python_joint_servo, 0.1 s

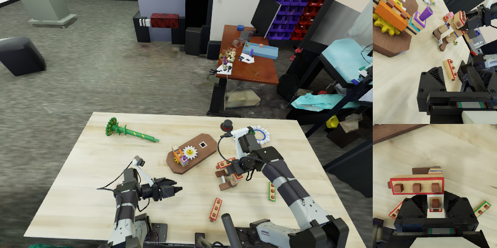R joints 16 76 67 -67 -1 -5, 260 -170 125, 23 9 -97, 37 -93 0, 31. L joints 19 56 26 -56 75 37, 177 116 135, 34 -90 -26, -53 -41 74, 57. Camera -58 76 865, 63 1 -78, 4 -100 2
right.servo_j([0.279, 1.330, 1.176, -1.161, -0.022, -0.096])
right.gripper.move(0.031)
left.servo_j([0.336, 0.977, 0.446, -0.979, 1.303, 0.642])
left.gripper.move(0.057)

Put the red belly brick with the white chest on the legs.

right.servo_j([0.280, 1.335, 1.172, -1.159, -0.022, -0.097])
right.gripper.move(0.000)
left.gripper.move(0.058)
